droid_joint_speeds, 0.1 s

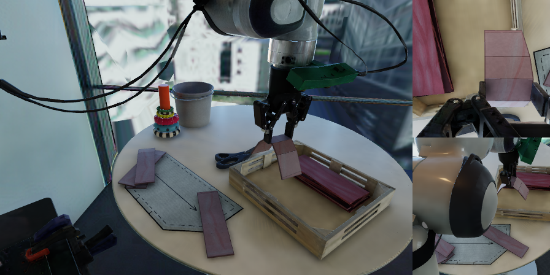R joints -13 29 4 -96 -2 124 -83, 661 -122 179, -2 -2 -100, -97 25 2, 55. Camera 202 -431 463, 54 69 -47, 78 -62 -1

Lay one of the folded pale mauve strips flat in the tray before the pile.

[-0.08, 0.30, 0.01, 0.25, -0.01, 0.03, -0.26, 0.57]
